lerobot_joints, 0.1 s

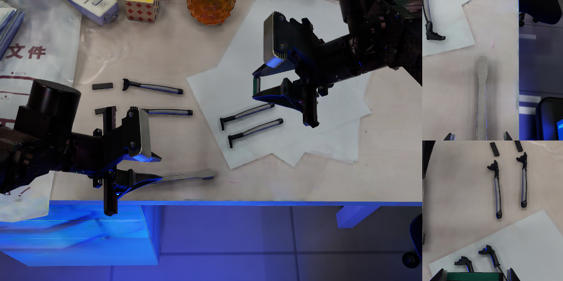R joints 10 103 82 -50 -47 -68, 364 -111 147, 7 76 -65, 100 -8 1, 37. L joints -22 92 41 -2 46 47, 267 54 58, 9 -83 -56, -99 -10 0, 28. Camera -1 -1 697, 44 -5 -89, -1 -100 5
{"right_j1.pos": 9.7, "right_j2.pos": 102.8, "right_j3.pos": 82.4, "right_j4.pos": -50.0, "right_j5.pos": -47.3, "right_j6.pos": -67.6, "right_grip.pos": 42, "left_j1.pos": -21.8, "left_j2.pos": 91.7, "left_j3.pos": 41.3, "left_j4.pos": -2.3, "left_j5.pos": 46.4, "left_j6.pos": 46.5, "left_grip.pos": 32}

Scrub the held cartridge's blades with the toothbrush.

{"right_j1.pos": 9.7, "right_j2.pos": 102.8, "right_j3.pos": 82.5, "right_j4.pos": -50.5, "right_j5.pos": -47.9, "right_j6.pos": -67.5, "right_grip.pos": 0, "left_j1.pos": -21.8, "left_j2.pos": 91.7, "left_j3.pos": 41.2, "left_j4.pos": -2.3, "left_j5.pos": 46.4, "left_j6.pos": 46.6, "left_grip.pos": 33}
